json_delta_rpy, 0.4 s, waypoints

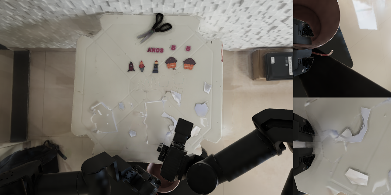R 175 -50 17, 0 -1 -100, -34 -94 1, 12. L 2 5 -35, -50 -49 -71, -81 54 20, 10. Camera 315 -4 895, 7 6 -100, 2 -100 -5

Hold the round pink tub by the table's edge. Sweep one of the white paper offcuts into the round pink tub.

{"right": {"position": {"x": 5.0, "y": 3.0, "z": 2.6}, "rotation": {"roll": 0.7, "pitch": -0.6, "yaw": -0.1}, "grip": 0.14}, "left": {"position": {"x": 0.1, "y": -0.1, "z": 0.0}, "rotation": {"roll": 0.0, "pitch": 0.0, "yaw": -0.1}, "grip": 0.00}}
